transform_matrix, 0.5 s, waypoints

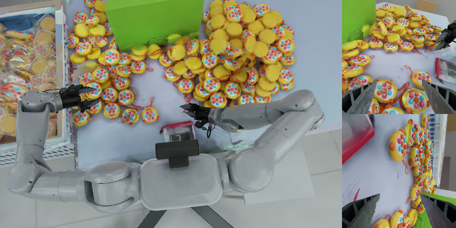R 344 -68 103, 44 78 -45, 23 39 89, 53. L 409 322 226, 30 -83 -47, -90 -41 15, 60. Camera -35 20 1224, 31 -2 -95, -10 -100 -1
right matrix: -0.869 0.228 0.439 0.344 0.495 0.389 0.777 -0.068 0.006 0.892 -0.451 0.103; gripper: 0.053
left matrix: 0.318 -0.899 0.301 0.409 -0.373 -0.411 -0.832 0.322 0.872 0.152 -0.466 0.226; gripper: 0.060

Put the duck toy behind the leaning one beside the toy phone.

right matrix: -0.426 0.439 0.791 0.331 0.904 0.200 0.377 -0.278 0.008 0.876 -0.482 0.087; gripper: 0.059
left matrix: 0.318 -0.899 0.302 0.408 -0.371 -0.411 -0.832 0.322 0.872 0.152 -0.464 0.226
